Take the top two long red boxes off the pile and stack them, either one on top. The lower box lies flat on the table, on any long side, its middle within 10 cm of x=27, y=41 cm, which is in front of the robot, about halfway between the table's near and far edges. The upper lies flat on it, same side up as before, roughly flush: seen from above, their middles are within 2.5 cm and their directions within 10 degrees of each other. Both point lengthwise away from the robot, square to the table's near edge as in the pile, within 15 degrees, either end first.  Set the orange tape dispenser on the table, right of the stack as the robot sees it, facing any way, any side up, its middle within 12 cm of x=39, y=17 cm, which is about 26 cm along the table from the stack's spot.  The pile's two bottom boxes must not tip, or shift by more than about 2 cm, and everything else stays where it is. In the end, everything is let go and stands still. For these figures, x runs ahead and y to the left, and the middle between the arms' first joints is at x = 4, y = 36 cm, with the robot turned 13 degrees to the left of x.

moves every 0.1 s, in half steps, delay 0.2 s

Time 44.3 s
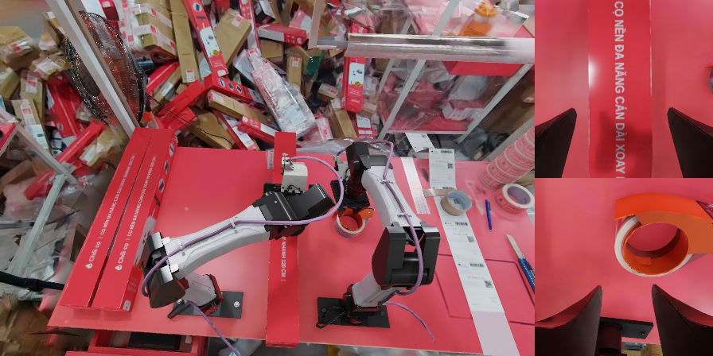C556 R567702349497599513599500517047 L516676343504564577600501494086

L498496500
L498496500
L498494500
L498496500
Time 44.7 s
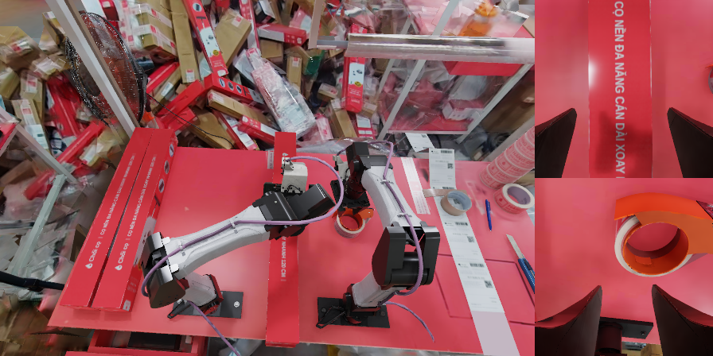C556 R567702349497599513599500517047 L516676343504564577600501494086

L498496502
L496496502
L498496500
L498496500
